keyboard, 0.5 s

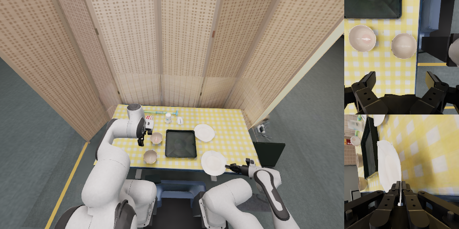R 464 1085 343, -74 55 37, 52 83 -21, 3. L -185 841 449, 1 100 -4, -2 -4 -100, 85. Camera 1151, 1 78 63, 100 -2 0

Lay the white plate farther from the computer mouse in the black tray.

R> r31 j1 x3
